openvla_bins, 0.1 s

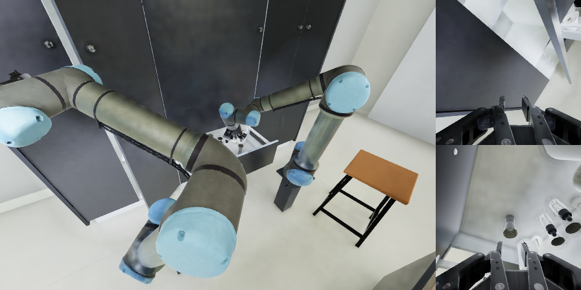R 134 -41 1112, 29 43 86, -81 -37 46, 35. L -544 -65 520, -36 19 91, 72 67 15, 32. Camera 821, 0 -78 -63

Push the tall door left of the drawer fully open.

128 128 128 128 128 128 101 123 154 128 123 126 102 93
